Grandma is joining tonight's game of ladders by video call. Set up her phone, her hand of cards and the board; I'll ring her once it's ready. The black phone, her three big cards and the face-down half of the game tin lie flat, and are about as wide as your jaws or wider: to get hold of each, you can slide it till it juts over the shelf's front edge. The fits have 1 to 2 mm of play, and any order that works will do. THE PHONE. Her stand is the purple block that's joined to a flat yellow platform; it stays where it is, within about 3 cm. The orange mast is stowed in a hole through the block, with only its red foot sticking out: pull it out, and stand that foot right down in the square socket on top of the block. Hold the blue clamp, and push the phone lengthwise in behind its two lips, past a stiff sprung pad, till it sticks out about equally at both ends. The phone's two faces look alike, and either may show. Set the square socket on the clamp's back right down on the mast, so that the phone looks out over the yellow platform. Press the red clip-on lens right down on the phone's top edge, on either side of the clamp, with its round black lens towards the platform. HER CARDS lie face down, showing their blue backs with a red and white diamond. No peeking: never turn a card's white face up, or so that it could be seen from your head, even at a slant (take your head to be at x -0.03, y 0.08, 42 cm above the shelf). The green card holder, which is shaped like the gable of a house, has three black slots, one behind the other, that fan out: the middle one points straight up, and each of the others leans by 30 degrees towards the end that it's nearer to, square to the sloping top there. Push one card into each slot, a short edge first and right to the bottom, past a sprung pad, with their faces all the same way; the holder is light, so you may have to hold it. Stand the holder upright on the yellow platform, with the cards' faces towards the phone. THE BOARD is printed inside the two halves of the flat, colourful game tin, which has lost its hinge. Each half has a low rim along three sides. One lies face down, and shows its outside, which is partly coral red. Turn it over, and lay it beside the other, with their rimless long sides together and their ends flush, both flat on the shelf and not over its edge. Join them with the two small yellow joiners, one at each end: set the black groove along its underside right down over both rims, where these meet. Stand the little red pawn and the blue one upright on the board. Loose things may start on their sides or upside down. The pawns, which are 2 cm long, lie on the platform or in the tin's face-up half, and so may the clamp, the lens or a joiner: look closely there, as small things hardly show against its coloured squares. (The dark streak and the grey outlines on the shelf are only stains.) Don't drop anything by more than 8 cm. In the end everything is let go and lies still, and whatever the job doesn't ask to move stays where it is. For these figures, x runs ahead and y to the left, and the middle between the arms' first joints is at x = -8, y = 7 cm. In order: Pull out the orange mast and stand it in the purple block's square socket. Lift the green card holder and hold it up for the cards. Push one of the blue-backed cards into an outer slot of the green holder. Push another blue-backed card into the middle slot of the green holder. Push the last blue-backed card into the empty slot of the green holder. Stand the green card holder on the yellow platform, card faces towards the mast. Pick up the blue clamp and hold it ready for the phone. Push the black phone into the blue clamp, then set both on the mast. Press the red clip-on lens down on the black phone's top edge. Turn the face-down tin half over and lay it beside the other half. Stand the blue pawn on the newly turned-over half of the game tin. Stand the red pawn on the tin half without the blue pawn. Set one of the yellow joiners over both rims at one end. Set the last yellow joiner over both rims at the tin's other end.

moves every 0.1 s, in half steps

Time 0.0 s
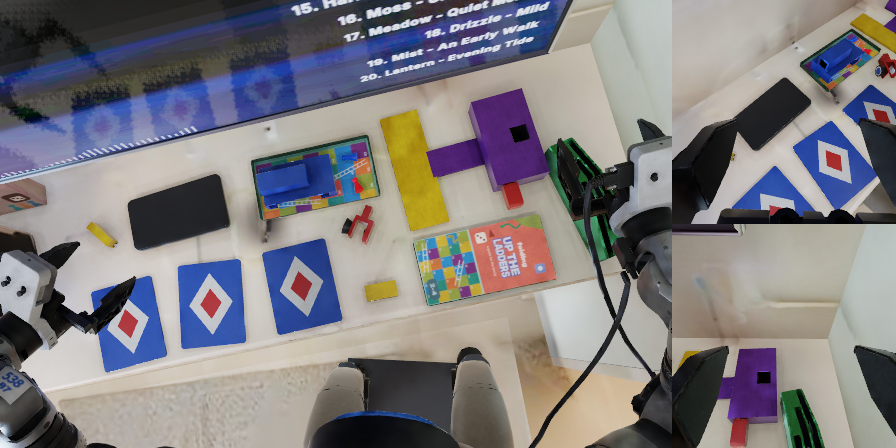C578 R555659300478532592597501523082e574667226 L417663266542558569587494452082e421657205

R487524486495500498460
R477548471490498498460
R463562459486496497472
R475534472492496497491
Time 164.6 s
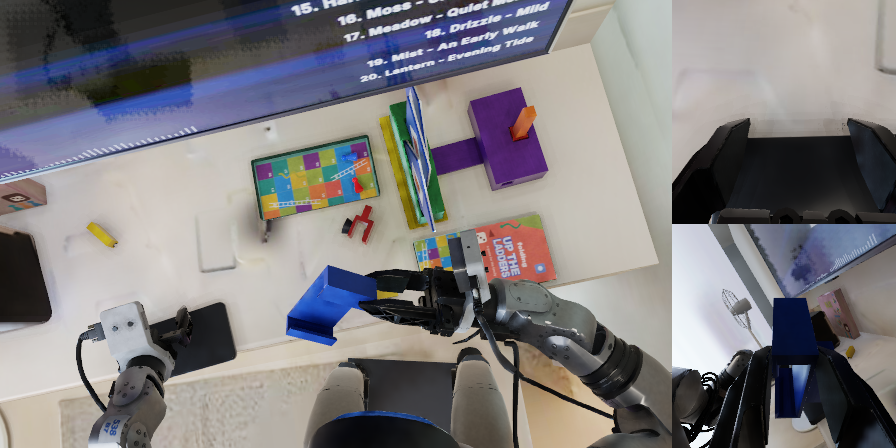C578 R491653256404472508492551586025e570673224 L417707253482575564596499528067e433676185

L501504497
L501504497
L501504497
L503502492
L503500488500500500500
L504500483
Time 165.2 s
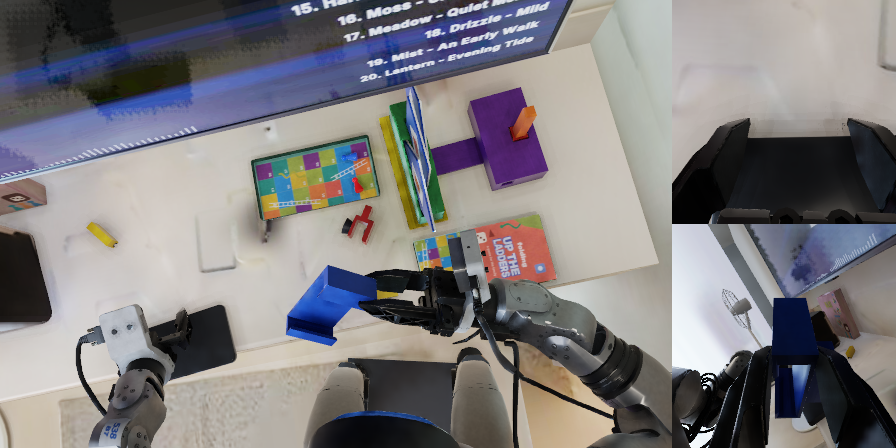C578 R491653256404472508492551586025e570673224 L417707252482575563596499529067e433676184

L506502482
L505502487
L505502491
L503502497
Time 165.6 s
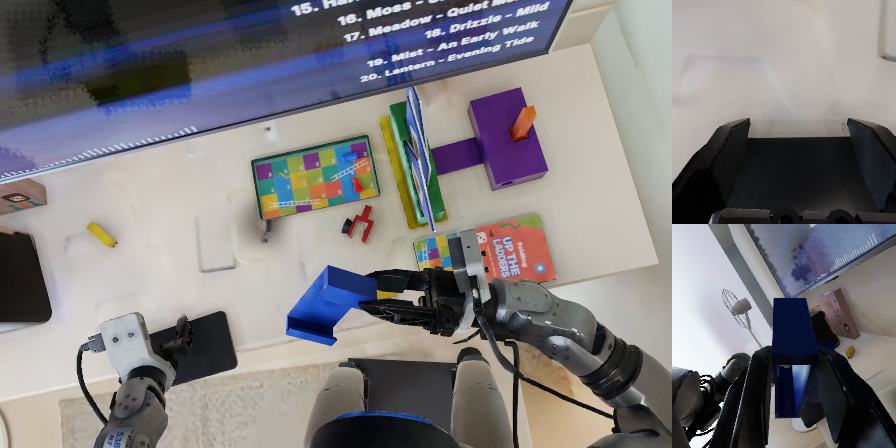C578 R491653256404472508492551586025e570673224 L417707250481575564596499529067e435675182

L503502497
L503502497
L504502498
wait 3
R505546502482508503490 L500482506
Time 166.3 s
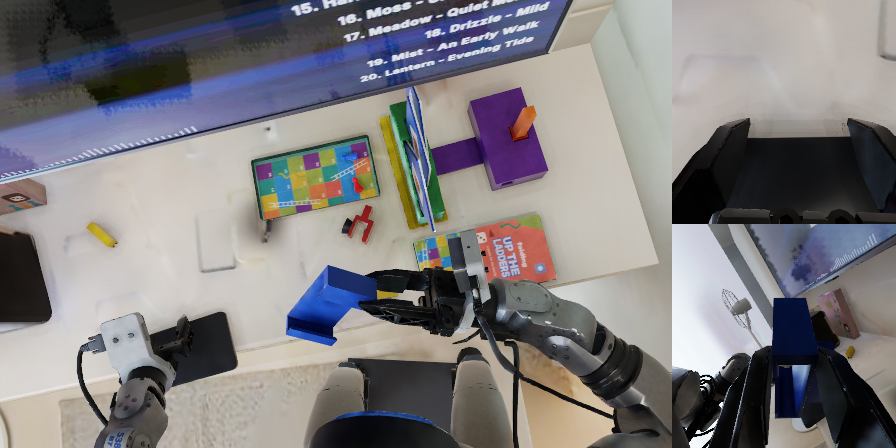C578 R491653256404472508492551586025e570673224 L417707250482575564596499529067e435675181

R510594502466514506490 L497462512500498500500
R512628502456518508490 L497448512
R509632501456518508490 L500440515508500499500
R504586498472510505490 L508432473518494481474
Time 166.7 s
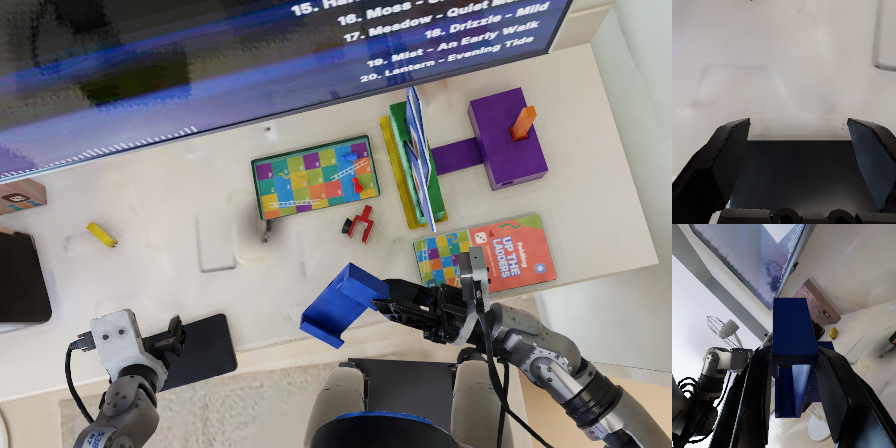C578 R494672258408471526498570571025e568681213 L416702249481577561595500530067e432674184

R498538494488502503490 L512424432528484464474
R497506493 L511424413537476454486e565462401
R496500491 L512428425543478452500e570462414
R497500493 L504450442546474450500
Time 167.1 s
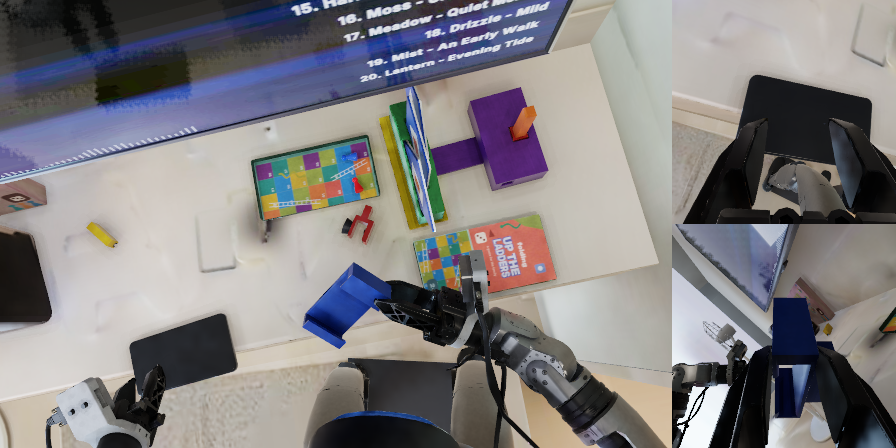C578 R494677258409472530500574568025e567682211 L419692232493571570585467542041e442668169

R495500493 L498470453549472447500
R495500493 L493490453546470444500
R498500496 L492500449541470443500e542502482
L491504447541470443500e536492483
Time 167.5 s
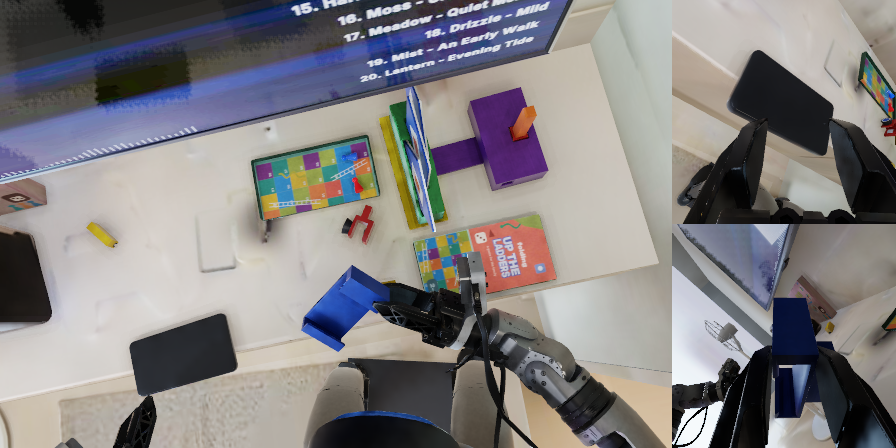C578 R494677257408472529499574567025e567682211 L419692222500552586558430542041e452670165

L490506446539470444500
L487520458541470443500
L483536466539470442500
L480570489538470441500
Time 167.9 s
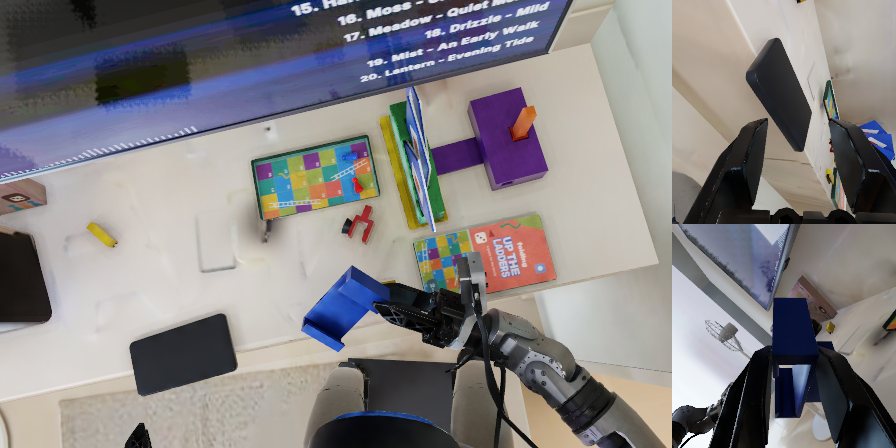C578 R494677257408472529499574567025e567682211 L417697216499530595521407530041e454672165

L478596505538470441500
L482570510524480464500
L489536500507490486500
L494504496
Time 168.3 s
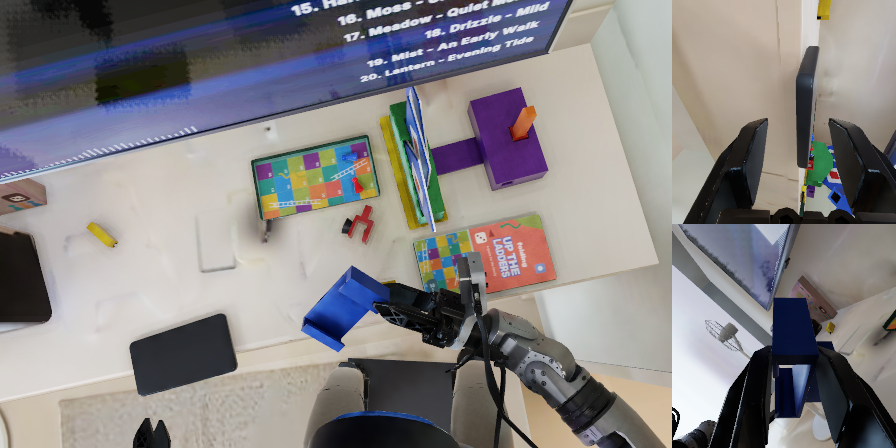C578 R494677257408472529498574567025e567682211 L416708216494519598497402519041e451677170

L494496500
L494494502
L494494502
L494494502
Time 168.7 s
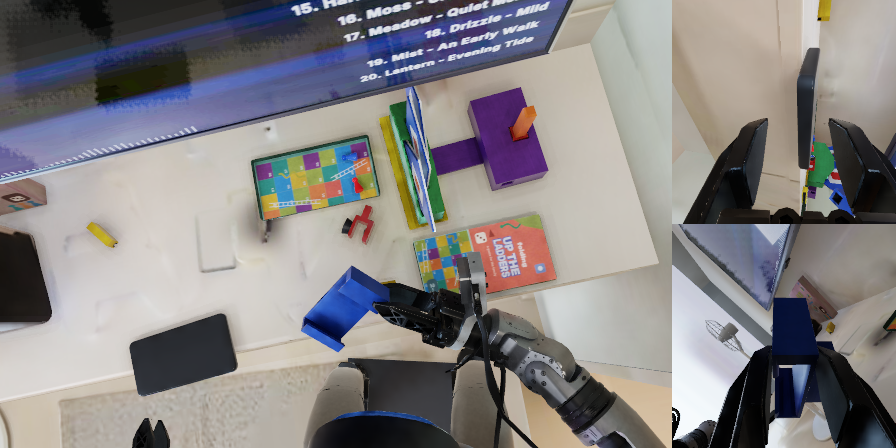C578 R494677257408472529498574567025e567682211 L415708216493519598498402519041e451677170

L496494502
L498496501
hold
hold
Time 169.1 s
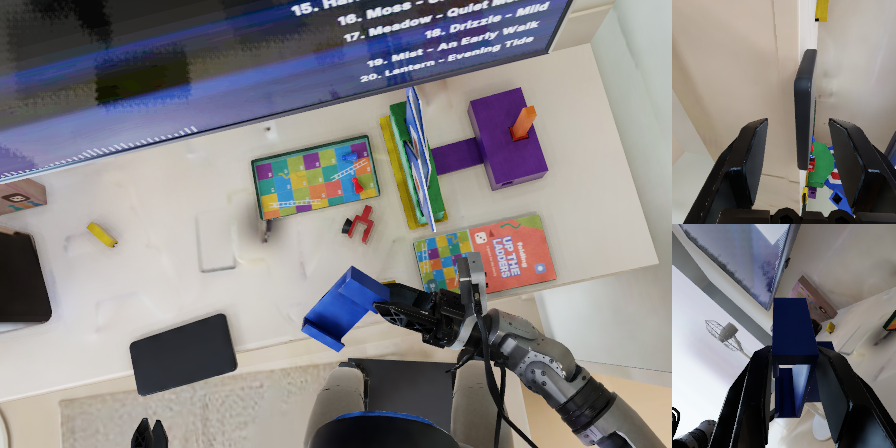C578 R494677257408472529498574567025e567682211 L415708217493519598499402519041e450677170

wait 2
L497500514513502499500
L495502530528506499500
L495508535529506501500
L497512529522506500500
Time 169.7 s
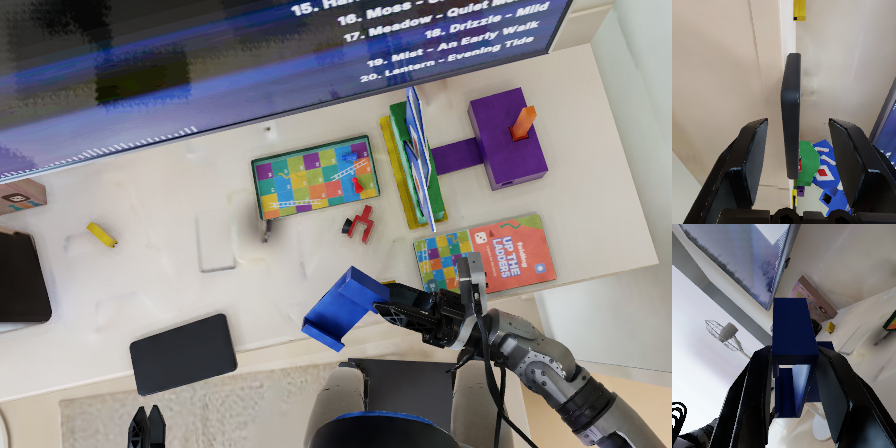C578 R494677257408472529498574567025e567682211 L414707221496503600500400503041e447679173

L500510526511504500500
L501510528
L502506530
L502504530
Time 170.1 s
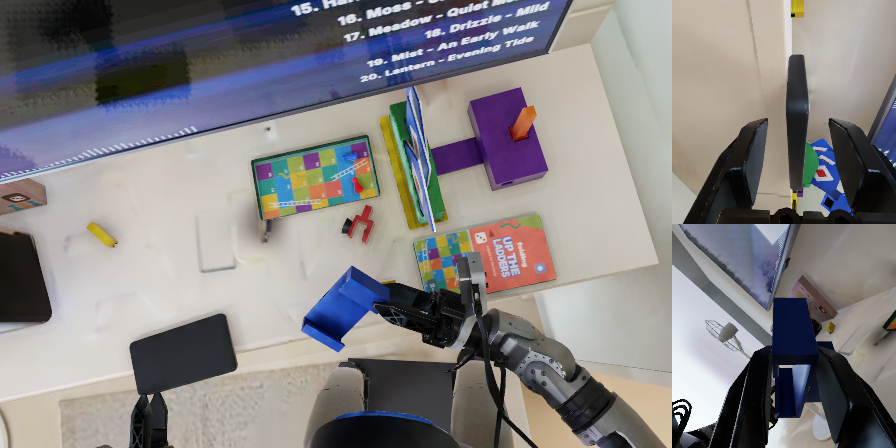C578 R494677257408472529498574567025e567682211 L414708226498501600500400501041e446681176

L500500526
L500500522
L500500520
L500500515
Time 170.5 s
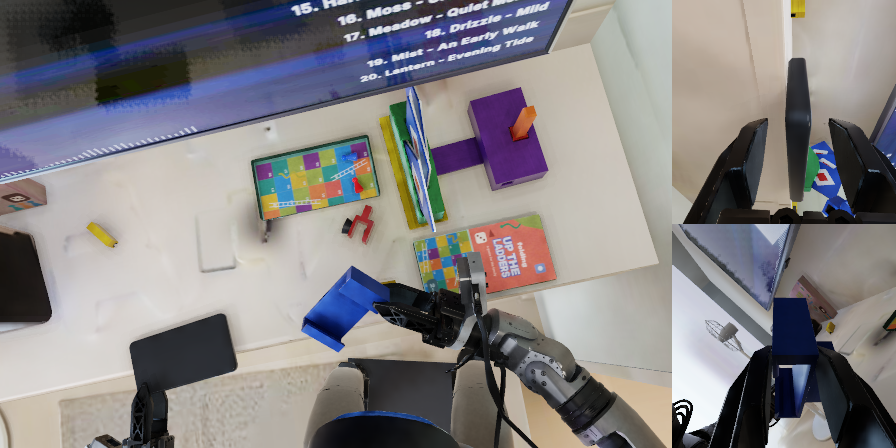C578 R494677257408472529498574567025e567682211 L414708229498501600500400501041e446683177

L500498515
L501498517
L502498514502498499460
L500500511502500499460
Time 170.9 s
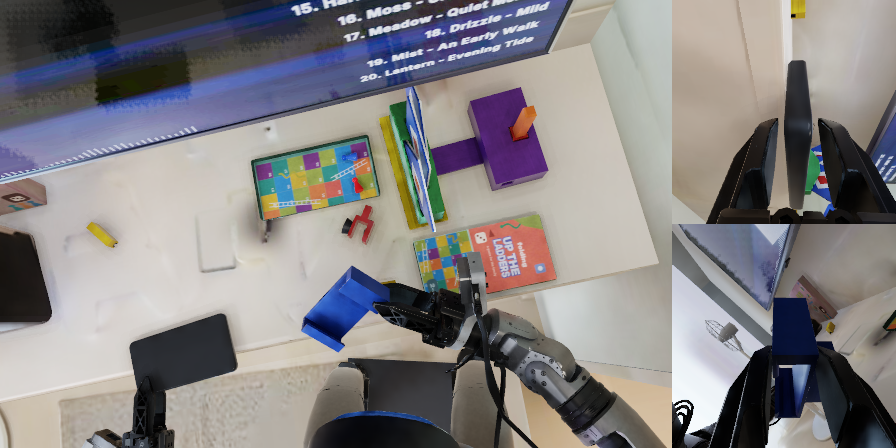C578 R494677257408472529498574567025e567682211 L414708231497501600500400501021e447683178

L500500506502500499473
L500500506502500499486
L502500506502500499486
L502500506502500499486
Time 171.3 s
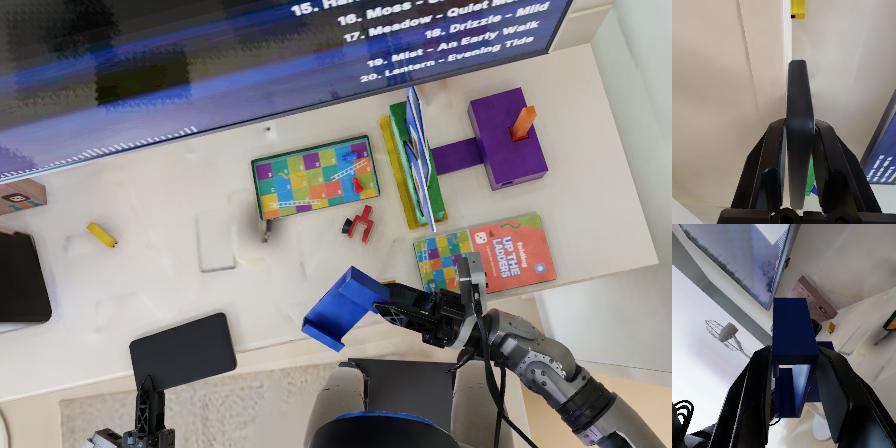C578 R494677257408472529498574567025e567682211 L414708231497501600500400501015e447684178

hold
hold
hold
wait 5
R498498501 L501472497
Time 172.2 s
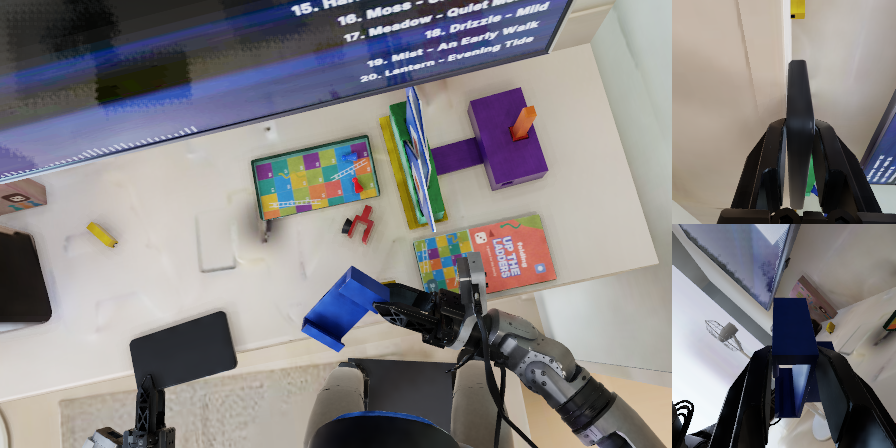C578 R494677257408472529498574567025e567682211 L414708232497501600500400501015e447684178

L502446495
L512420519510510502490
L520408548520522507490
L530408572526530511490
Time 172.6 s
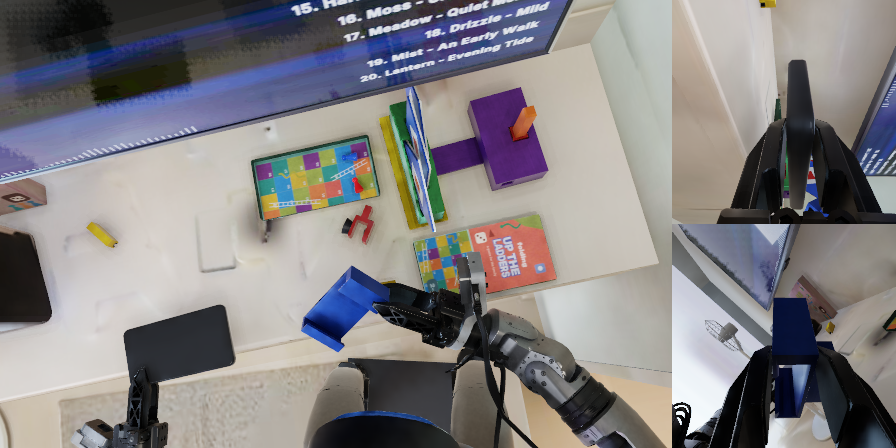C578 R494677257408472529499574567025e567682211 L416697236504496600501400496015e447684179

L536408580529534512490
L543410582531536513490
L548412582533540512490
L558418580534542514490e456496551
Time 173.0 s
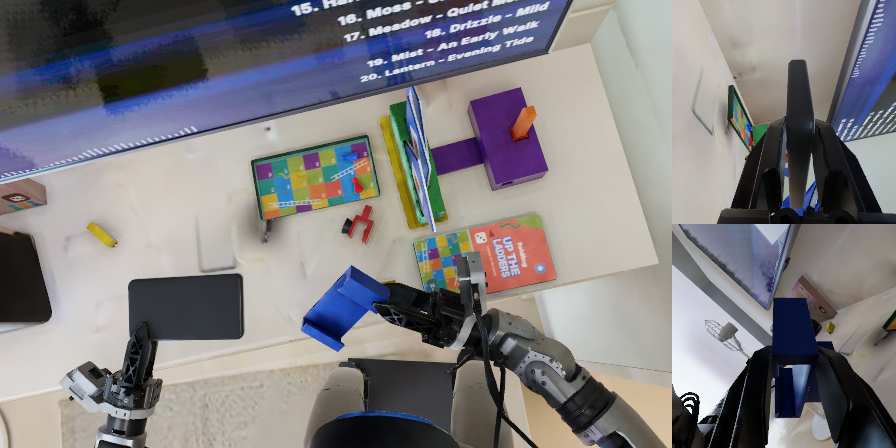C578 R494677257408472529499574568025e567682211 L423682251527480594507403478015e442686187

L565424577532544515490e456492555
L573424569537546517490
L577422565540550518490
L584440554537552521490
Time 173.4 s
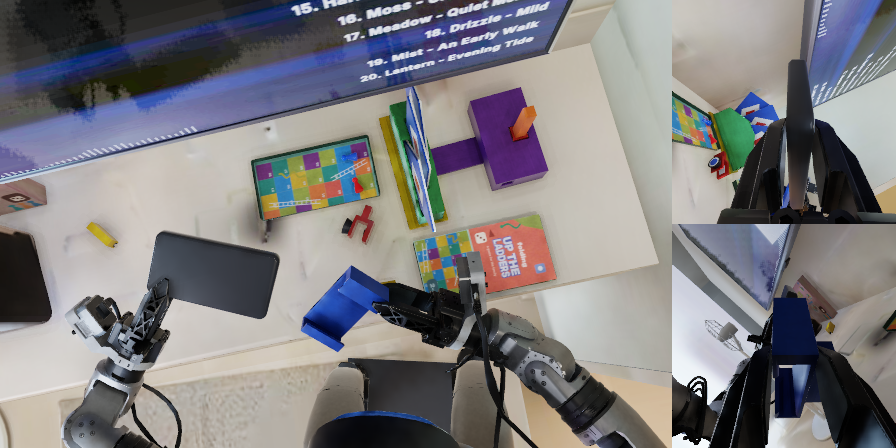C578 R494677257408472529499574568025e567682211 L435668263554465576507411454015e435684198

L584456545536552524490
L586480533535550526490
L587494526536550528490
L556504515521532519490
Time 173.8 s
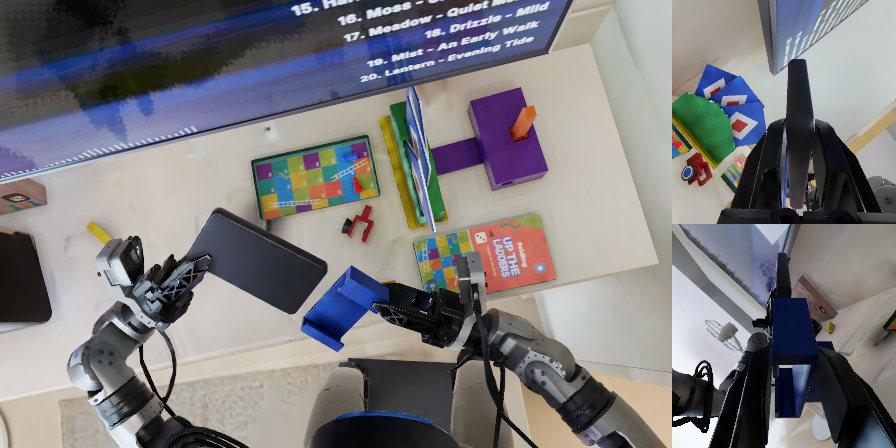C578 R494677257408472529499574568025e567682211 L450664269578461549503424435015e431682210

L527504508511516511490
L505500502503504503490
L501494502
L501492502
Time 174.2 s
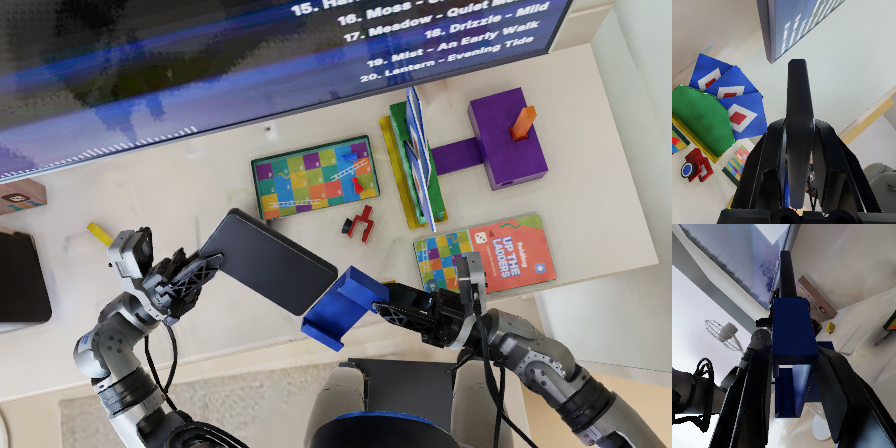C578 R494677257408472529499574568025e567682211 L452665269581463545502425434015e431681212

L501492502
L501494502
L501496502
hold
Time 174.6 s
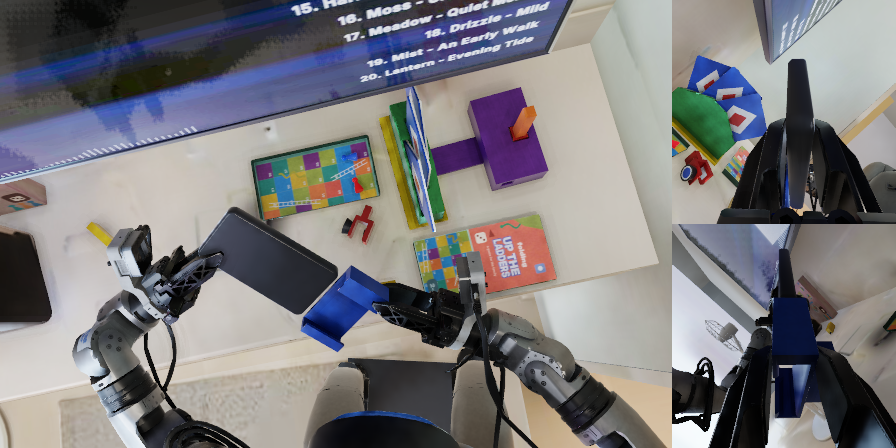C578 R494677257408472529499574567025e567682211 L452664270581462544502426433015e431681212

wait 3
L499500498
L498502496501502502490
L498504494
L496506495499502503490
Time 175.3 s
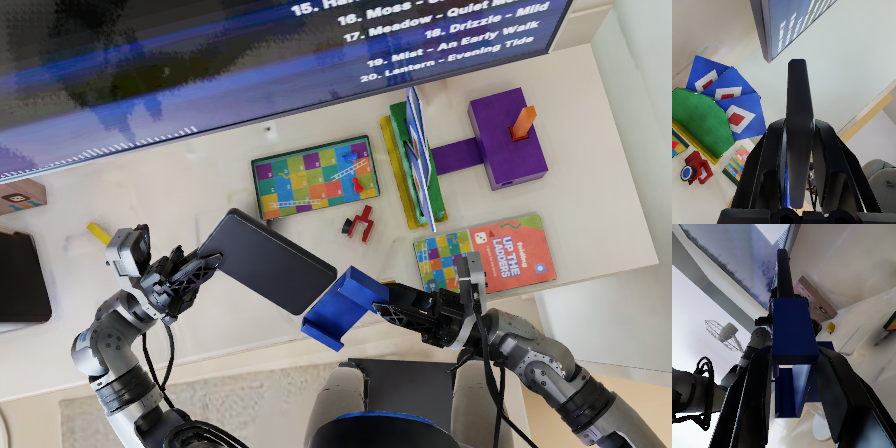C578 R494677257408472529499574567025e567682211 L452664269582463543502427432015e430680212

L496506495
L498504496
hold
hold
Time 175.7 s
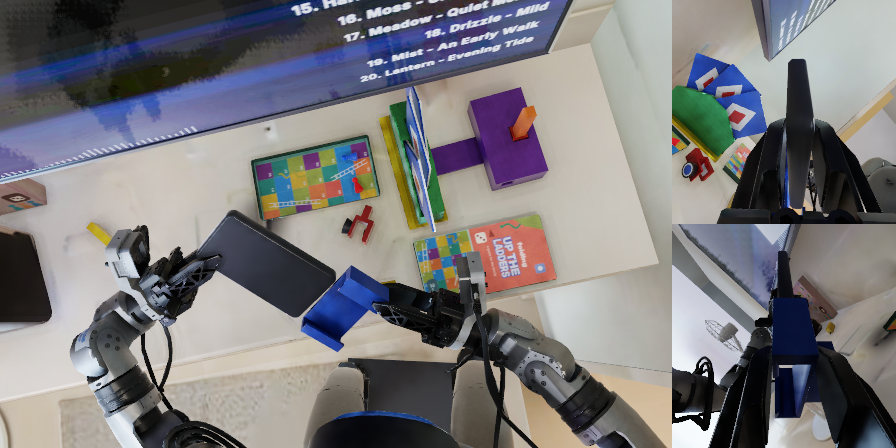C578 R494677257408472529499574567025e567682211 L451664269582463543502426432015e430680212

hold
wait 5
L500500500
L499502498502500499490
L501504497
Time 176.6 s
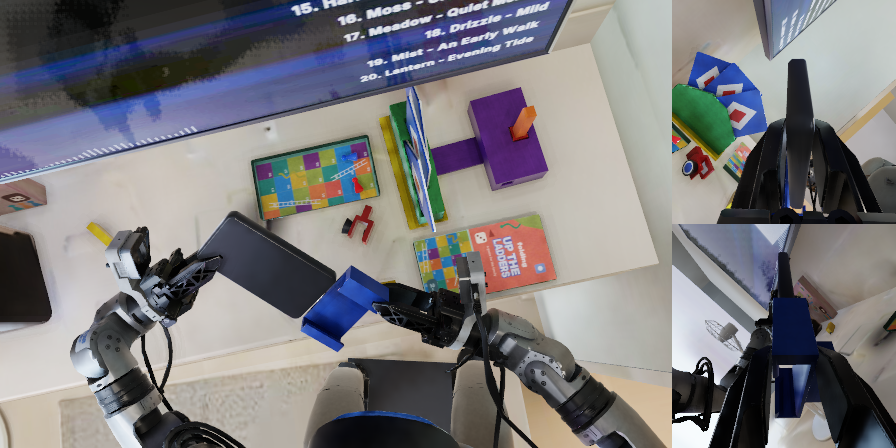C578 R494677257408472529499574567025e567682211 L451665269582464543502426433015e430680212

L503504497
L509506496
L513508495
L511506495
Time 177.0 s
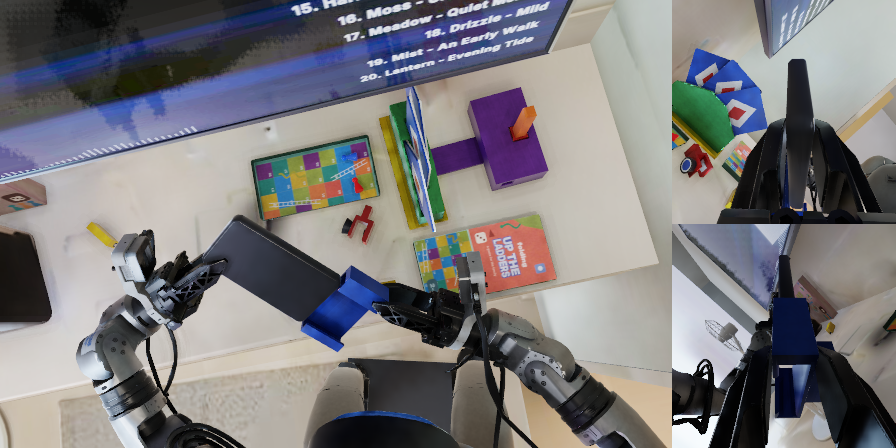C578 R494677257408472529499574567025e567682211 L453666268582463543502426433015e431681210

L510504493
L510504493
L510504493
L510506493
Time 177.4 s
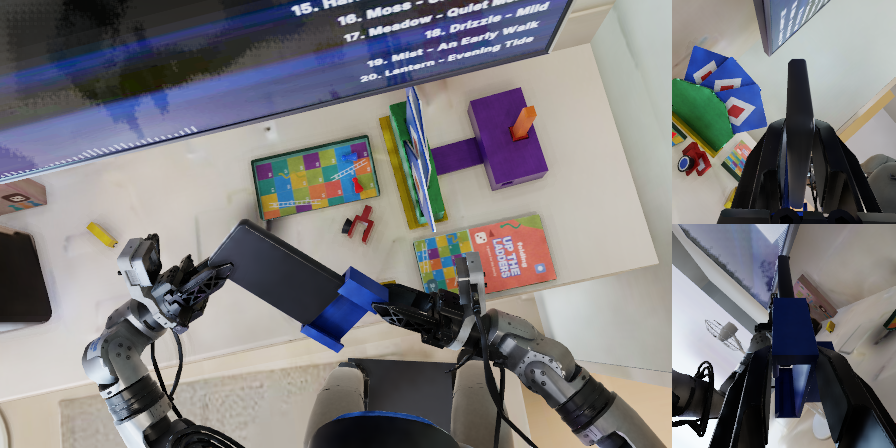C578 R493677257408472529499574567025e567682211 L454667267582463543503427432015e432683209

L512506493e499500487
L515508494e499500487
L517508493
L518510492
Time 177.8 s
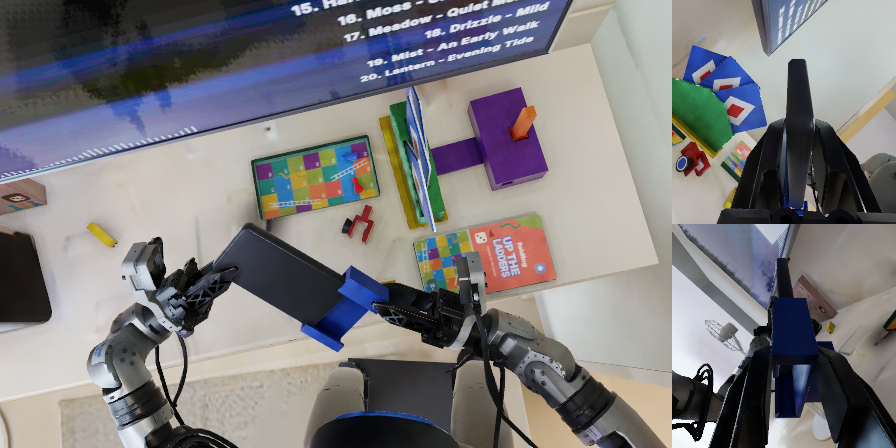C578 R493677257408472529499574567025e567682211 L456667266582462544503427431015e432683207

L517510493
L518512492
L518512492
L518512492
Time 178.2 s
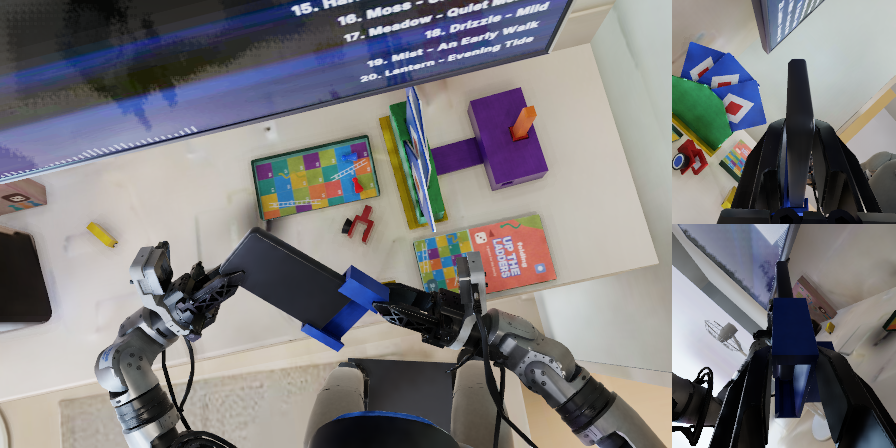C578 R494677257408472529499574567025e567682211 L457668265582462544503427431015e434684205

L518512492
L518512492
L517510493
L513508495
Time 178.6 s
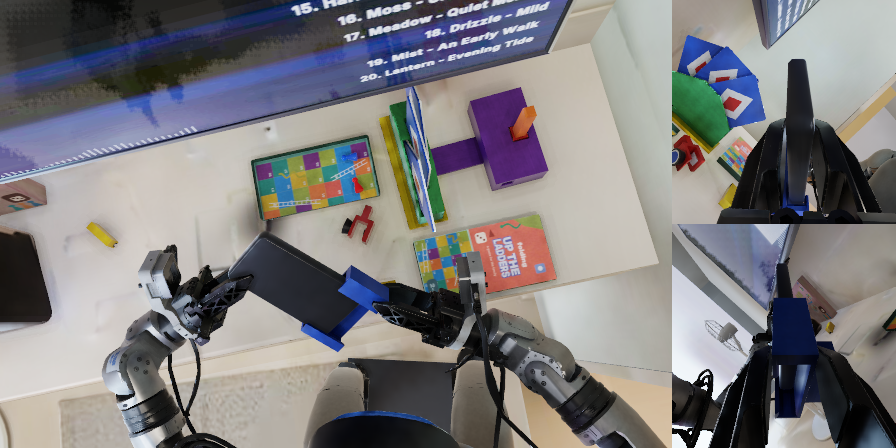C578 R494677257408472529499574567025e567682211 L460669264582463543503427431015e435685204

L507506497
L506506498
L506506498
L506506498
L504504498
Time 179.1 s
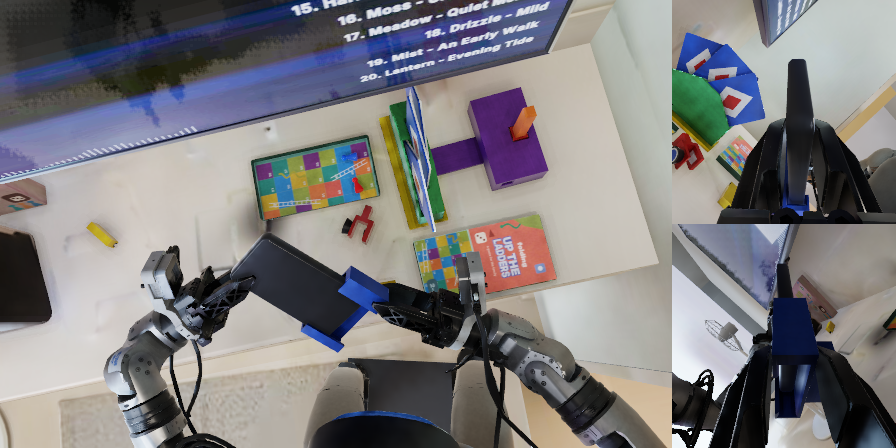C578 R493677257408472529499574567025e567682211 L460670263582463543503427432015e435686204

L504504498
hold
L512508493
L522514486
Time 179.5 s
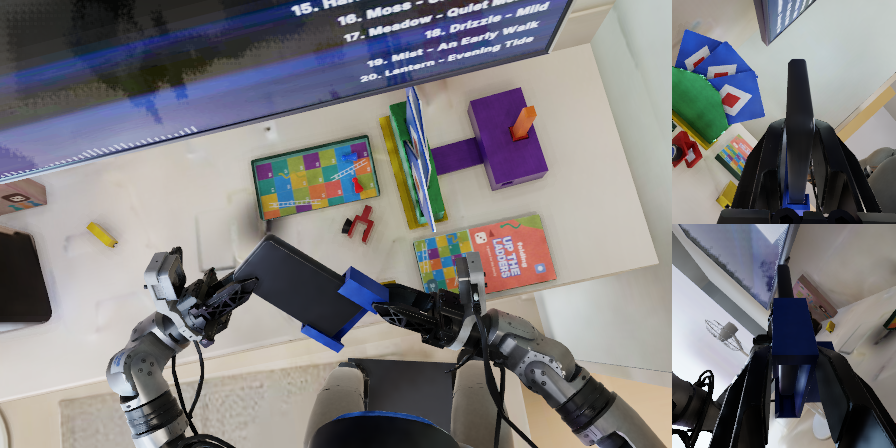C578 R493677257408472528498574567025e567682211 L461671263582463543502427432015e436686203

L532520482
L535520481
L523512488
L521512489
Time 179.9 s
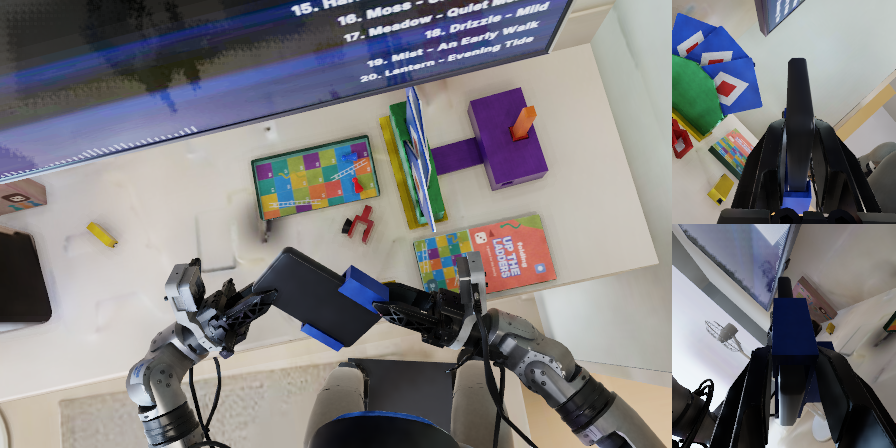C578 R494677257409472529499574568025e567682211 L466673260582462543502427432015e439688199

L520512491
L521514489
L515508494
L513506495
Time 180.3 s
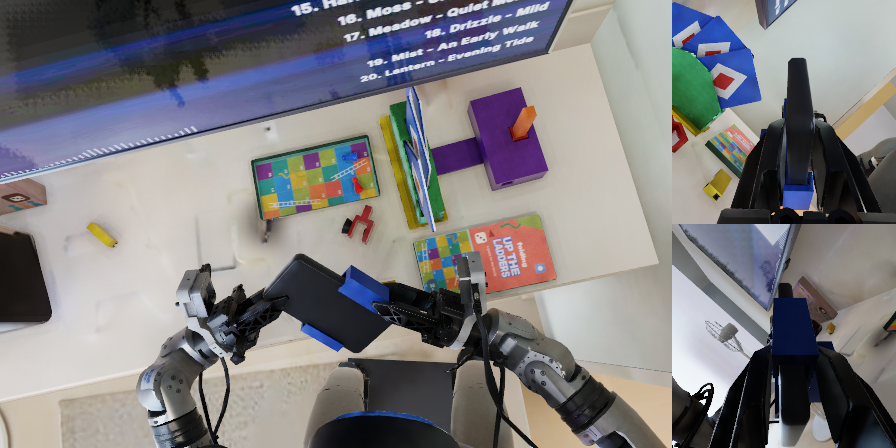C578 R494677257409472529498574568025e567682211 L469675258582463543502426432015e441689197

L513508495
L515508494
L515508494
L515508494
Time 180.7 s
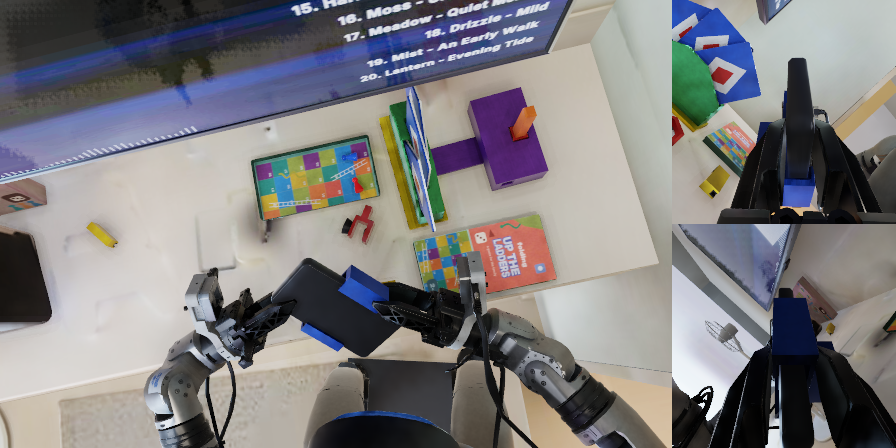C578 R494677257409472529499574568025e567682211 L471676257582463543502426433015e442690196

L509506496
L506502498
hold
hold
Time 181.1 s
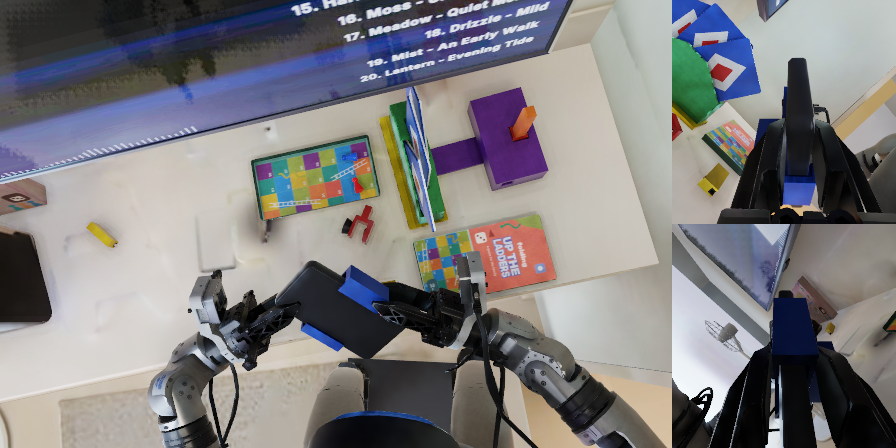C578 R494677257409472529499574568025e567682211 L472677256583463543503426432015e443690195

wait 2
L500502500500500500521
L499502498500500500521
L500502500500500500516
R503496503 L498504501
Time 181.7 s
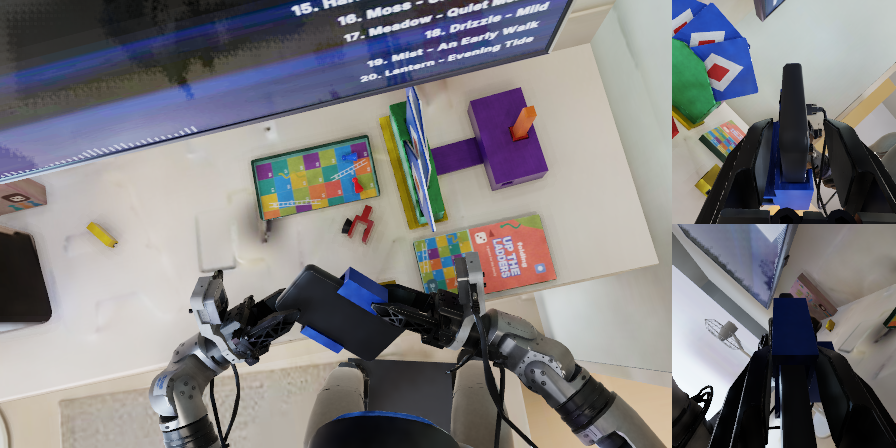C578 R493677257408473528499574567025e567682211 L472677256583463542501427432034e443690195

R503496503 L490508498
R503498501 L482510493
L466518486
L453522481
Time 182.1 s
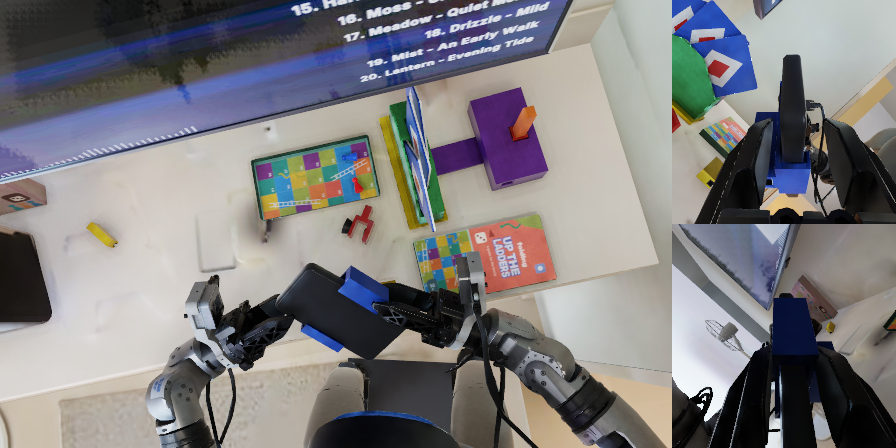C578 R493677257408472529498574567025e567682211 L471678254583462541500427432034e442689194

L443526478
L440528476
R527494508506512478490 L457520486
R552486515514526455490 L476510495
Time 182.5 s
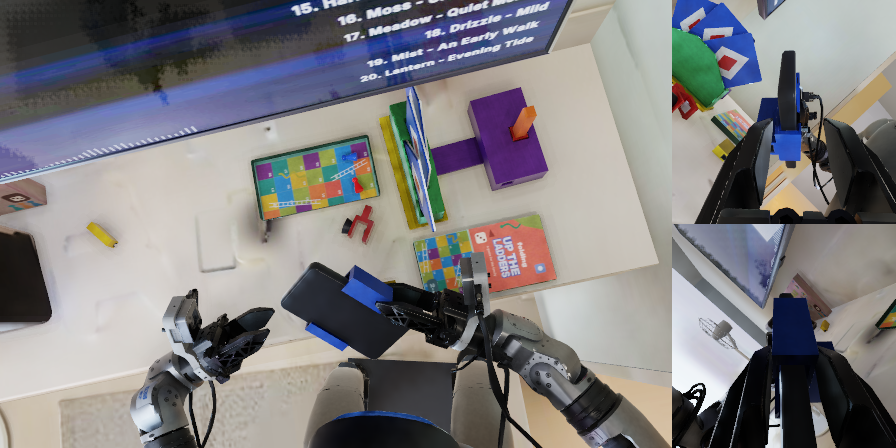C578 R496678258407480532508573568025e569679210 L462682250583462542500427432034e439686192

R571476520519534442490 L489504500e485486495
R570462522522536445490 L494502500e484484494
R574460525522536445490 L494500502
R574458527522534445490 L495500504
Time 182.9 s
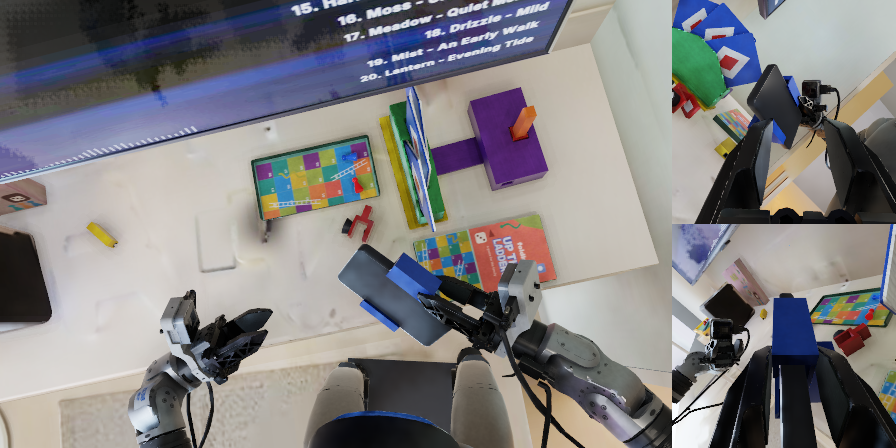C578 R510675260414511549546556569025e580662205 L461682250583463542501427432034e438685191

R578442530516516465490 L494500502
R579426534511502485490
R583408532500484511490e501432493
R590392534496476526490e499460507
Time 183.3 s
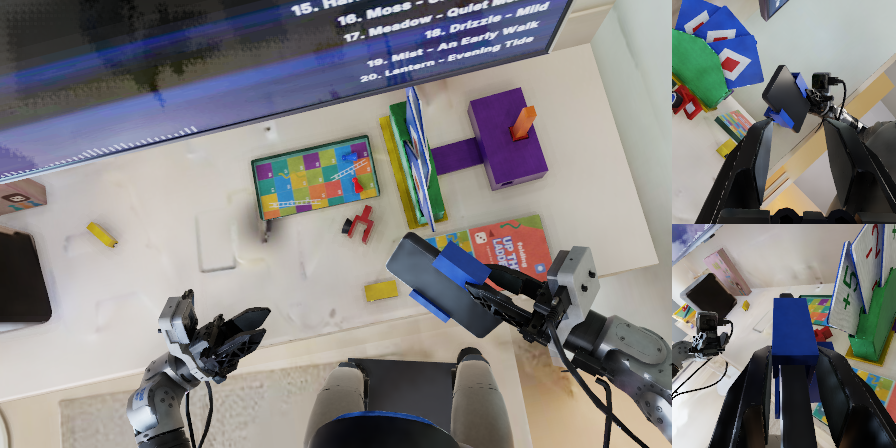C578 R523665263413517546548551571025e582645202 L461682250583463542502427432034e437684191

R595402510494490522490 Le488488497
R604426489493510509490 Le488486497
R577450513506532489490
R549462553517540469490
